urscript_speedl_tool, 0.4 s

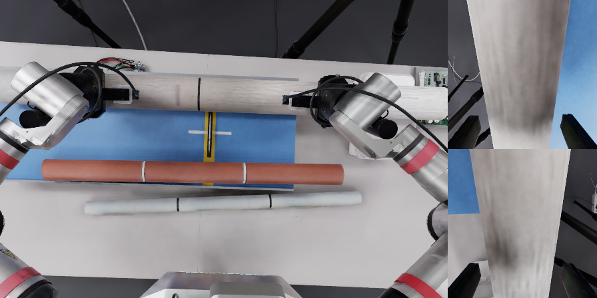R 277 873 112, 0 98 20, 4 -20 98, 86. L -297 874 133, 1 98 19, -3 19 -98, 86. Camera 1095, 2 100 -2, 100 -2 0

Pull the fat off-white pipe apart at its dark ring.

speedl(in_tool([0.000, 0.000, 0.019, 0.00, 0.00, 0.00]), a=5) # right
rq_move(0) # right
speedl(in_tool([0.000, 0.000, 0.014, 0.00, 0.00, 0.00]), a=5) # left
rq_move(0) # left
